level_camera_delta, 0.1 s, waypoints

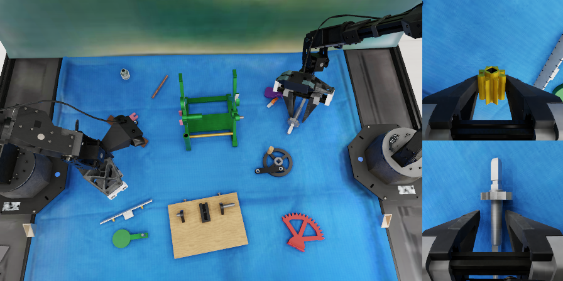R 247 751 364, -7 80 -60, -87 25 43, 29. L -249 706 180, 1 100 0, 65 -1 -76, 27. Camera 771, 0 93 36, 100 0 0

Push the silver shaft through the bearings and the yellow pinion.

R500498502501500502501 L499500499501499499489
